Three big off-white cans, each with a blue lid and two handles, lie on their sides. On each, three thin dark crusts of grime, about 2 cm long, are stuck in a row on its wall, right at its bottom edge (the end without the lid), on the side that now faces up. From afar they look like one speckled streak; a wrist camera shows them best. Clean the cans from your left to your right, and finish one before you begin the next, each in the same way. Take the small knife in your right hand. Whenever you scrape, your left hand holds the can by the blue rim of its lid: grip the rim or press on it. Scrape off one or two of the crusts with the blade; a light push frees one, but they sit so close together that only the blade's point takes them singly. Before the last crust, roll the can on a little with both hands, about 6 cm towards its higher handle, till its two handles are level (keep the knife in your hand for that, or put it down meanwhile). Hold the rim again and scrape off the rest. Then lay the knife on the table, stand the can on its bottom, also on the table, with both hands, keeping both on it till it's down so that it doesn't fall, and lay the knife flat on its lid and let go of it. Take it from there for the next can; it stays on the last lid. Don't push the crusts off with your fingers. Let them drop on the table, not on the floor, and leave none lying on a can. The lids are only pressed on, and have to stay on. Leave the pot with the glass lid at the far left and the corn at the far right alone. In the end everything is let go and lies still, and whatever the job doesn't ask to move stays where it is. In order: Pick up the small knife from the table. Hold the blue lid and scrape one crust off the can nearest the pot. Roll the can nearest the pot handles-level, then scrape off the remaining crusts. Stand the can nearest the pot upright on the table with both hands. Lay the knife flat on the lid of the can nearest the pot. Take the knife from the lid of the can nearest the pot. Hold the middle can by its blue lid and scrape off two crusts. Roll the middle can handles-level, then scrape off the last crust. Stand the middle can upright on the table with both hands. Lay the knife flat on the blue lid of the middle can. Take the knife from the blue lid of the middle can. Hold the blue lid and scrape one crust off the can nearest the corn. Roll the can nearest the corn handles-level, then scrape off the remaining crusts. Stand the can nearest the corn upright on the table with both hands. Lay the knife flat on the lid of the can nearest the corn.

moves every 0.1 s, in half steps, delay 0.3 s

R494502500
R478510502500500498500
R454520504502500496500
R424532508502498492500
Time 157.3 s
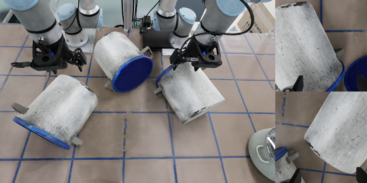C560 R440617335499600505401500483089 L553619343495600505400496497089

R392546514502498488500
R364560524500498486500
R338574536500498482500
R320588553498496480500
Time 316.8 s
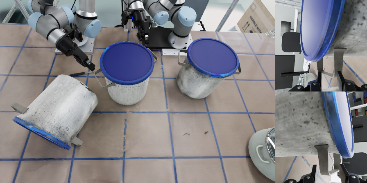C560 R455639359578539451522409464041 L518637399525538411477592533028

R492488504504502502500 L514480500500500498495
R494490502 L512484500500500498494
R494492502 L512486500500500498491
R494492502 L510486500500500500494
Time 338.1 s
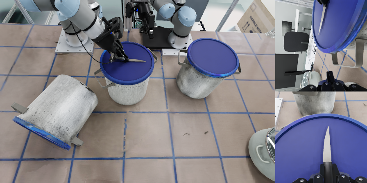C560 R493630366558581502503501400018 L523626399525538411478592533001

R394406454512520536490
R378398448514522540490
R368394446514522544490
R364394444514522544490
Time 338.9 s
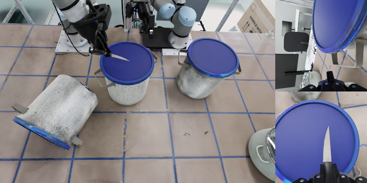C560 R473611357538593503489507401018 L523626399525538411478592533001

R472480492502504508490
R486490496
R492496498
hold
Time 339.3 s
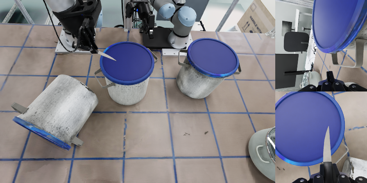C560 R463603352527596504482509402018 L523626399525538411478592533001

hold
hold
hold
hold
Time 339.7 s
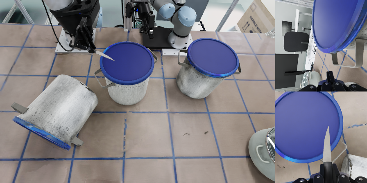C560 R462602352526597504482509402018 L523626399525538411478592533001

hold
R494506498502502504490
R474524492504508516490
R446546480508516534490
R414566468510524554490
R388576456510528568490
R372576446508532578490
R370566442504530580490
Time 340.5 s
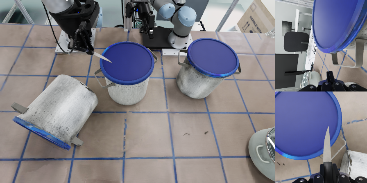C560 R459605351520598505478510403018 L523626399525538411478592533001

R382550444500526574490
R408534454498520560490
R440520468498514540490
R464510480498508524490
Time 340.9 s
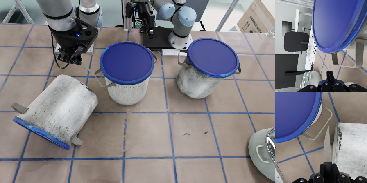C560 R445614345491599509464505407018 L523626399525538411478592533001

R482506490498504512490
R492502494498502506490
R498502498
R500502498
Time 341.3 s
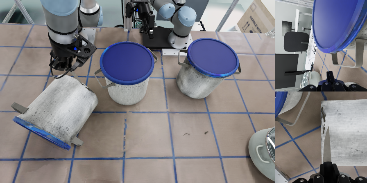C560 R436617341472596509458497409018 L523626399525538411478592533001

hold
hold
hold
hold
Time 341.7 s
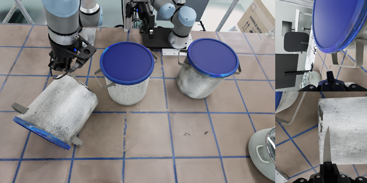C560 R435617341471595509458495410018 L523626399525538411478592533001

hold
L508490490504500502500
L514482480506502504500
L532458452516506510500
L546436428526510514500
L562416406534514518500
L570402392538518522500
L576392384540520524500
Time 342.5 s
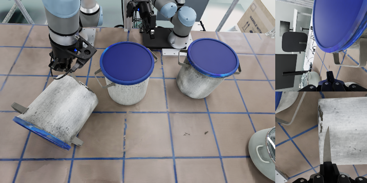C560 R435618341471595509457495410018 L525625396524541412477590536001

L560412412530516518500
L562408410530516520500
L564406408532516520500
L570400398538516522500
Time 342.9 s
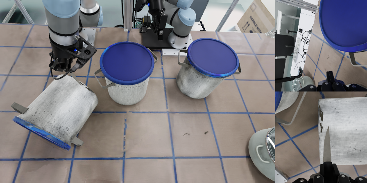C560 R435618341471595509458495410018 L533615384515557419472581552001

L576394392540518522500
L578392390540518524500
L568406406534514520500
L556422422528512518500
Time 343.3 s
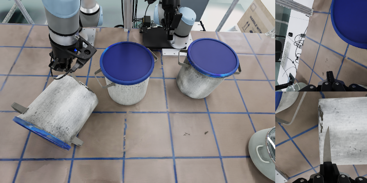C560 R435618341471595509458495410018 L540604372505569428470570565001

L538446448518508512500
L524466468512504508500
L512482482506502504500
L506490492
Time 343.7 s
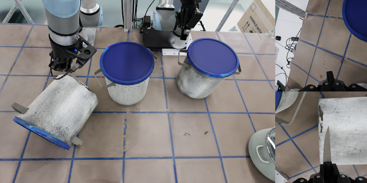C560 R435618341471595509458495410018 L548593361494579439469557576001

L502496496
L502498498
hold
hold
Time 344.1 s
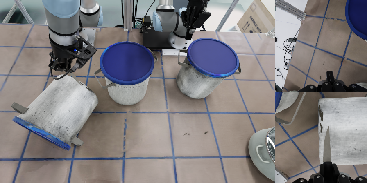C560 R435618341471595509458495410018 L550590358491581442469553579001

hold
L496498494
L484490480500502504500
L466480456498506510500
L444470426498510516500
L418460394498514522500
L390456364500516528500
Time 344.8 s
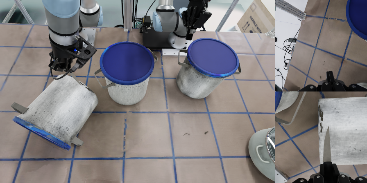C560 R435618341471595509458495410018 L550589357491581442469553579001

L362454338502520534500
L333460317502522540500
L364472354502518532500
L344482342504520534500
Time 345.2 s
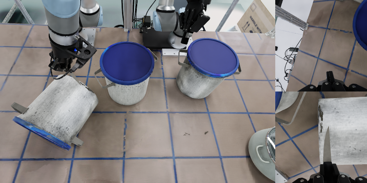C560 R435618341471595509458495410018 L542585345481580442469551580001

L322496335506524538500
L287510317508528544500
L324514355508522536500
L300532351510524538500
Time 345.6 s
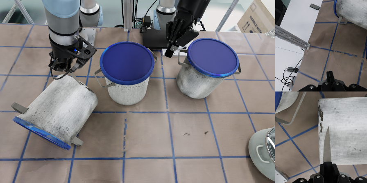C560 R435618341471595509458495410018 L524581325465576445468545583001

L280552355512526538500
L322546389510522530500
L296566389514526534500
L278588397516528536500
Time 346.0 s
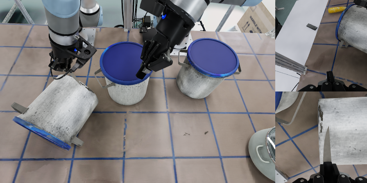C560 R435618341471595509458495410018 L502582306448571452470537588001

L320574423514522530500
L298596429516524532500
L288612441518526532500
L272632453520530534500
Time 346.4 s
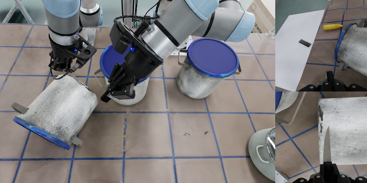C560 R435618341471595509458495410018 L478589291434565462475529593001

L318610469516524526500
L322618483518524526500
L332620497518522524500
L336622506518522522500
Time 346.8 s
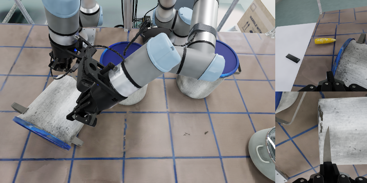C560 R435618341471595509458495410018 L453602283422557474482519596001

L348620514516522520500
L372604520514518518500
L406580520510514512500
L438554516508510508500
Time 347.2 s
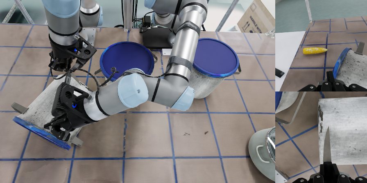C560 R435618341471595509458495410018 L433616281415550486490510599001

L464532512504506504500
L480518508
L488508504
L492504504
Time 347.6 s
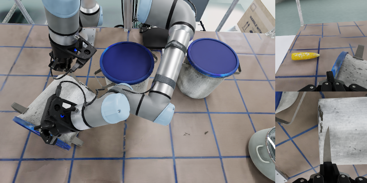C560 R435618341471595509458495410018 L421626283411546493495505600001

L494502504
L496502504
L498502502
hold
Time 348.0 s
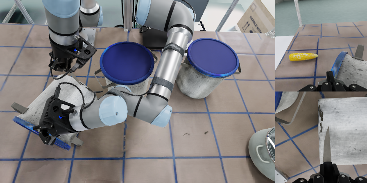C560 R435618341471595509458495410018 L420627283411545495496505600001

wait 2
L498504500
L496506500
L496508500
L496508500
L496508498
L494508498
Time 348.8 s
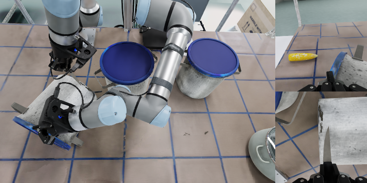C560 R435618341471595509458495410018 L419628284411545495497505600001

L494508498
L494506498
L496506500
L496504500
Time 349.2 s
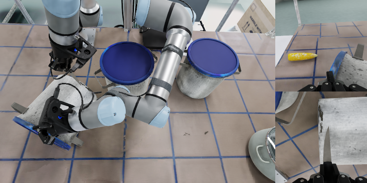C560 R435618341471595509458495410018 L418629284411545495497504600001

L498504500
L496506500
L496506498
L498506498
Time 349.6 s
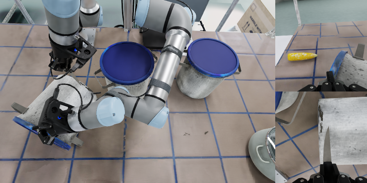C560 R435618341471595509458495410018 L418630284411545495497504600001

L498508498
L498510500
L498512500
L498512500
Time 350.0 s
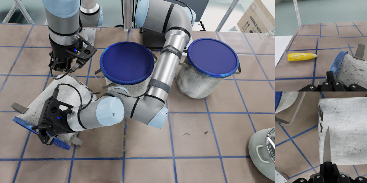C560 R435618341471595509458495410018 L417630284411545495497505600001

L498514500
L498514500
L500514500
L500514500
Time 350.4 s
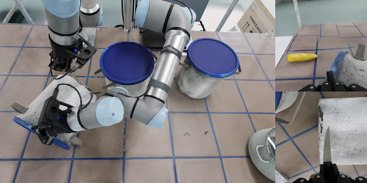C560 R435618341471595509458495410018 L417630284411545495497505600001

L500514500
L500514500
L500514500
L500514498
L500514498
L500514498
R498504500 L500514500
R496506502 L502514500
R492514504 L502514500
R490520504500500498490 L502514500
R488524506 L502514500
R488526508 L502514500
R492522512 L502514500
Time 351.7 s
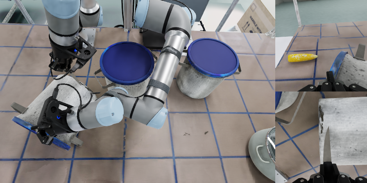C560 R435618341471595509457495410018 L417630284411544495497506600001

R498516518 L502514500
R502512522 L502514500
R508508526 L502514498
R510506528 L502514498
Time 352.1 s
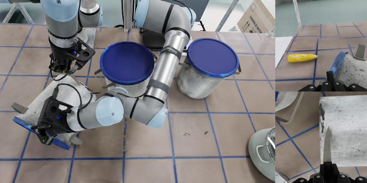C560 R434621342471595509457496410018 L417630284411544495497506600001

R512504530 L502514498
R516498528 L502514498
R518490524 L502514498
R520472506 L502514498
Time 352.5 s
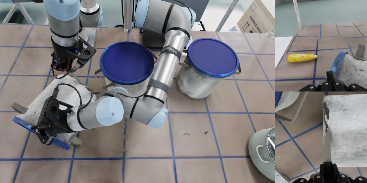C560 R434622345471595509457496410017 L417630284411544495497506600001

R520456488 L502514498
R518442466 L502514498
R516436450 L502514498
R512442448 L502514498
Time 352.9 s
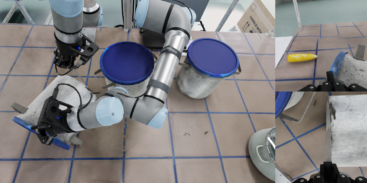C560 R436621348471595509457496410017 L417630284411544495497506600001

R510448450 L502514498
R508464464 L502514498
R504476476 L502514498
R502486486 L502514498
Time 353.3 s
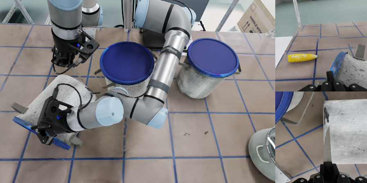C560 R438614343471595509457496410017 L417630284411544495497506600001

R502494494 L502514498
R502498496 L502514498
L502514498
L502514498
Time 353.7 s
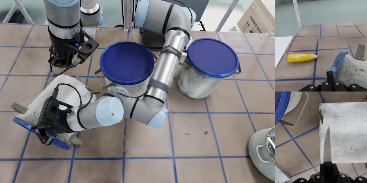C560 R438611339471595509457496410017 L417630284411544495497506600001

L502514498
L502514498
L502514498
L502514498
R500504498498500498490 L502514498
R500514490496498494490 L502514498
R502528480490496488490 L502514498
R502544468486492482490 L502514498
R504558456480490476490 L502514498
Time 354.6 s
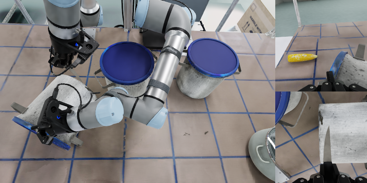C560 R439611339472595509457496410017 L417630284411544495497506600001

R504568446474486472490 L502514498
R504576438468482470490 L502514498
R502576436462478470490 L502514498
R500574438460476470490 L502514498
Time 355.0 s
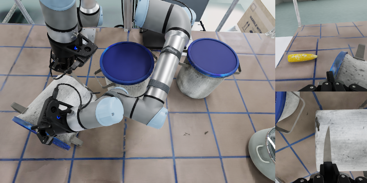C560 R439616335478597503459494409017 L417630284411544495497506600001

R498566442458474474490 L502514498
R496558450458474476490 L502514498
R494548458458476480490 L502514498
R494536468462478484490 L502514498
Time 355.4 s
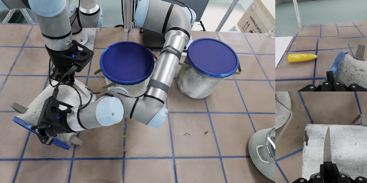C560 R440625328491599488466485407017 L417630284411544495497506600001

R494526476466482488490 L502514498
R494518484474486492490 L502514498
R496510492484490494490 L502514498
R496506496490494498490 L502514498
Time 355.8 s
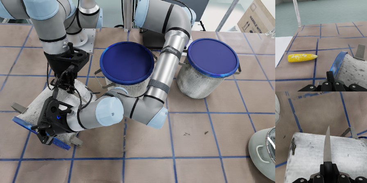C560 R439631322502596471473473408017 L417630284411544495497506600001

L502514498
L502514498
L502514498
L502514498
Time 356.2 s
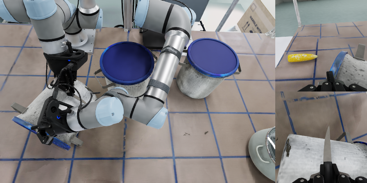C560 R439633321506593463476466409017 L417630284411544495497506600001

L502514498
L502514498
L502514498
L502514498
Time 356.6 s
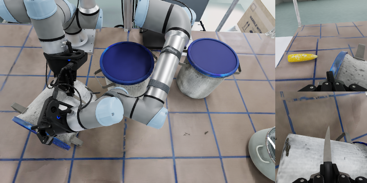C560 R439633321506593462477465409017 L417630284411544495497506600001

R500502500 L502514498
R498504500 L502514498
R498504500 L502514498
R498506502 L502514498
R498508502 L502514498
R496508502 L502514498
R496508502 L502514498
R496508500 L502514498
R498508500 L502514498
R498508500 L502514498
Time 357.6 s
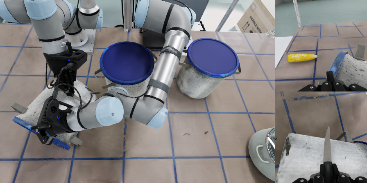C560 R438634321506593463477465409017 L417630284411544495497506600001

R498508500 L502514498
R498508500 L502514498
R498508500 L502514498
R498508500 L502514498
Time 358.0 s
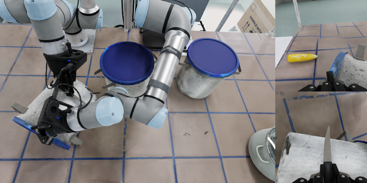C560 R438634321506593462477465409017 L417630284411544495497506600001

R500508500 L502514498
R500506500 L502514498
R500506500 L502514498
R500504500 L502514498
